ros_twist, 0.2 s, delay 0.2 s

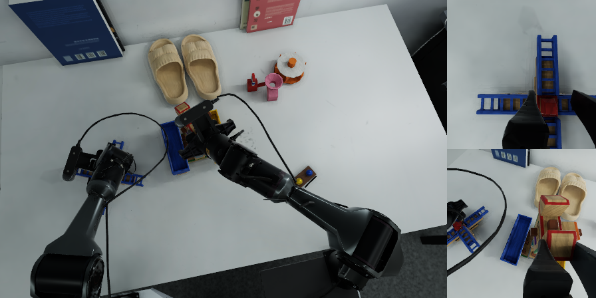R 390 21 222, 63 27 -73, 39 -92 -1, 31. L 375 317 76, 18 47 -87, 93 -37 -1, 51. Camera 118 13 930, 29 -6 -96, -19 -98 0

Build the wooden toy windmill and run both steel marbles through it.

right_twist: {linear: {x: 0.000, y: 0.000, z: 0.000}, angular: {x: 0.00, y: 0.00, z: 0.00}}
right_gripper: {position: 0.018}
left_twist: {linear: {x: 0.006, y: 0.008, z: -0.025}, angular: {x: 0.00, y: 0.00, z: 0.00}}
left_gripper: {position: 0.052}
